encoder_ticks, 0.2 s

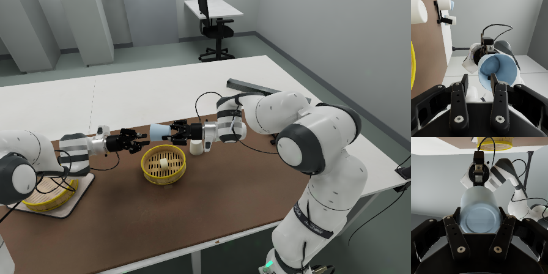R joints 12 2 2 -133 112 109 41, 523 -44 264, 23 97 0, -97 23 -1, 64. L joints -2 28 -14 -107 -88 88 43, 546 40 225, -22 -97 12, 3 12 99, 39. Camera -213 -11 897, 71 -21 -68, -28 -96 0
2185,2070,2076,530,3327,3285,2513,64,2029,2369,1889,835,1049,3044,2541,39

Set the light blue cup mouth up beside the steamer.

2185,2066,2075,528,3327,3286,2517,24,2027,2365,1888,832,1051,3048,2538,40
